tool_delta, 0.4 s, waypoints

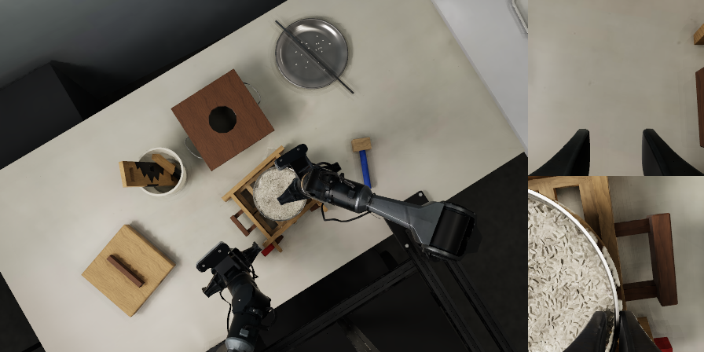R 104 1220 104, -6 99 10, 86 0 51, 8. L -92 1223 -74, -33 87 37, 75 0 66, 30. Camera 1331, 0 100 10, 100 0 0

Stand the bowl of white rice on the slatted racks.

R504487496510507501492 L500500500500500500501
